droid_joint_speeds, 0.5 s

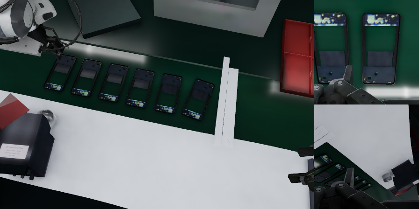R joints -137 57 116 -152 -8 113 -61, 332 -300 270, -2 66 -75, -87 36 35, 88. L joints 17 21 0 -113 -1 134 17, 588 480 131, 1 -2 -100, 0 100 -2, 88. Camera 75 -27 947, 45 10 -89, 22 -97 0

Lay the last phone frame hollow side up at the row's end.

done
